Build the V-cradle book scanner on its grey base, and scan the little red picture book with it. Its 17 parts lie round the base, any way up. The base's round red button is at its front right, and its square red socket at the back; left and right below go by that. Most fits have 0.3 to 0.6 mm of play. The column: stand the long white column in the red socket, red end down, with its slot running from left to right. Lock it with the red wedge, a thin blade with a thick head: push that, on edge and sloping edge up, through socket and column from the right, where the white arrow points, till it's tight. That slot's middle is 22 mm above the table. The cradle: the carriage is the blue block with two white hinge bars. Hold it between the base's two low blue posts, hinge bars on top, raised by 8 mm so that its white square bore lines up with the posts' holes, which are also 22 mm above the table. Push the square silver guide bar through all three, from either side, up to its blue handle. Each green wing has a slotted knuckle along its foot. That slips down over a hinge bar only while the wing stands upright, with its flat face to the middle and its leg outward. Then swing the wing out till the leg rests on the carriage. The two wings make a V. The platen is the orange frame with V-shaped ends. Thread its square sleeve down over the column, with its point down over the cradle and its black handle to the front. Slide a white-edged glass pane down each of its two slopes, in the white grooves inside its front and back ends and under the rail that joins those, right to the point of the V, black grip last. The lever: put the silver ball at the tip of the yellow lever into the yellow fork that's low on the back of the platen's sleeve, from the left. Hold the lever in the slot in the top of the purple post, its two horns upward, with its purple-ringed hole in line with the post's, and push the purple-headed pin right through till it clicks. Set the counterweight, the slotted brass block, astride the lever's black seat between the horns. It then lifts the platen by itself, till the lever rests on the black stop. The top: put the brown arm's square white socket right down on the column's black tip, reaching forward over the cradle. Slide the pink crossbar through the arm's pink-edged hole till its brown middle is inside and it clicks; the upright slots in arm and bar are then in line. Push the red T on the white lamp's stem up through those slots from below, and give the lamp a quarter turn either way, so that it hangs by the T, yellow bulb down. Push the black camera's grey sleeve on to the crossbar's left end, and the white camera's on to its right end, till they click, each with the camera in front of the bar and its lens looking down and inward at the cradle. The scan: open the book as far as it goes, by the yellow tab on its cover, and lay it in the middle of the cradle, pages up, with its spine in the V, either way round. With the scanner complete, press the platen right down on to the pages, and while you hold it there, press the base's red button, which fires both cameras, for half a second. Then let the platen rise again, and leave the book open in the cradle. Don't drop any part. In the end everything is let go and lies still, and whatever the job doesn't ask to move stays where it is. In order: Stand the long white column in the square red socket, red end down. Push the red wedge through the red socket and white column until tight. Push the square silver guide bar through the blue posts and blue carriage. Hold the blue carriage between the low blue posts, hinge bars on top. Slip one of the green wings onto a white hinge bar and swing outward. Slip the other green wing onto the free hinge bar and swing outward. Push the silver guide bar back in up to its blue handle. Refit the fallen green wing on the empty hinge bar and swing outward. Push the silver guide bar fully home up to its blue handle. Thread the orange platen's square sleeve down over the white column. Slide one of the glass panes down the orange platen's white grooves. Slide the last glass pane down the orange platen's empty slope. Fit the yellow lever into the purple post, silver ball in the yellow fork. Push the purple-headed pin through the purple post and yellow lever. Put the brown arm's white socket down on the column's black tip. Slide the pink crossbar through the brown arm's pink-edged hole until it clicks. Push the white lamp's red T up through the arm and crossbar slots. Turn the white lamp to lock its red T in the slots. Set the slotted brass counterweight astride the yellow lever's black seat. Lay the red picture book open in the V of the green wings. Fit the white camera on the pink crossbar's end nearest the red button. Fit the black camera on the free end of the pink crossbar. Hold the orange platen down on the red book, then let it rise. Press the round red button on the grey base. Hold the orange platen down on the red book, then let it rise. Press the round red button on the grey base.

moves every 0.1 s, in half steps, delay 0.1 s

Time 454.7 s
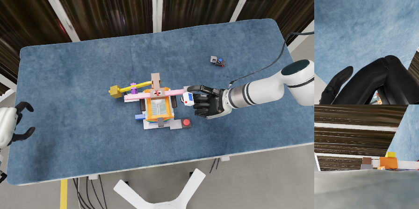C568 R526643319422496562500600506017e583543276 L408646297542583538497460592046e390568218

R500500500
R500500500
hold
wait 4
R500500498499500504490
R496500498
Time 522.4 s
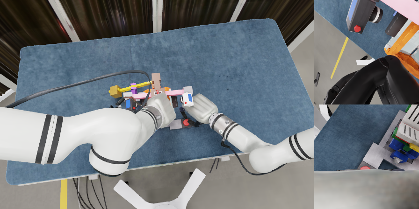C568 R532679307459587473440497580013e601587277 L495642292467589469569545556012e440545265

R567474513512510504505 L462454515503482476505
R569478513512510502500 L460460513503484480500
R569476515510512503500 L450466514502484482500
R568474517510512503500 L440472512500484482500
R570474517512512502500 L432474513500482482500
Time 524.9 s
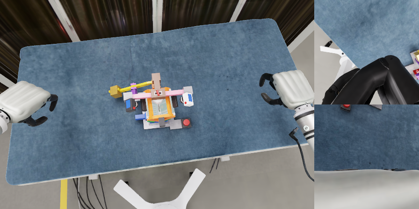C568 R586645321449583525479460589020e622570253 L424636298523596488541502591020e396543212

L450518498522476485500
L465516493512482487500
L472514494514482488500
L470512498520480488500
L474516495513482490500
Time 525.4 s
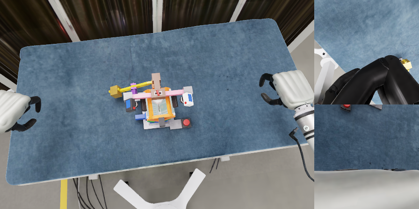C568 R586645321449583525479461590020e622570253 L414639298533594508524483596020e393553205

L482512498514484488500
L484512498518482488500
L482518496515484490500
L492510497507490491500
L496510498507492495500
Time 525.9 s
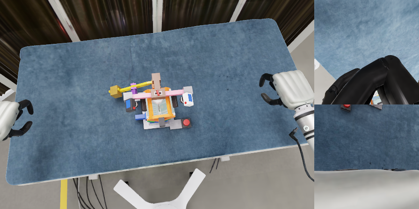C568 R587645321449583525479461590020e622570253 L409642297539589525509470595020e391566198

L496512498509490493500
L496518498509488491500
L494516497511488491500
L498514498509490493500
L498510498504496497500
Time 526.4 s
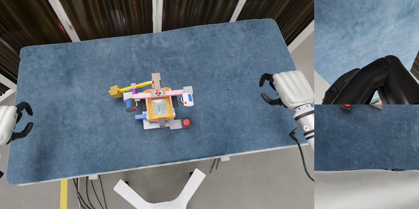C568 R587645321449583525479461590020e622570253 L408645297541584536499461592020e391575195

hold
hold
hold
hold
hold
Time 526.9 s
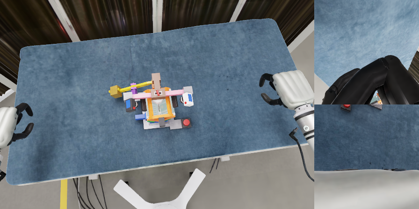C568 R587645321449583525479461590020e622570253 L408646297541583537497460592020e391577195

hold
hold
hold
hold
hold
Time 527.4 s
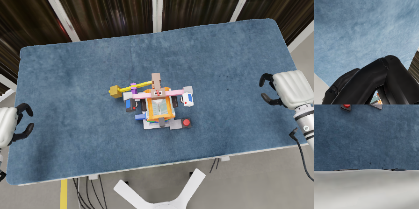C568 R587645321449583525479461590020e622570253 L408646297542583537497460592020e391577195

hold
hold
hold
hold
hold
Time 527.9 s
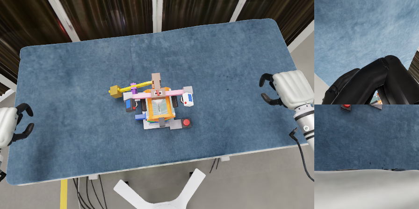C568 R587645321449583525479461590020e622570253 L408646297542583537497460592020e391577195

done
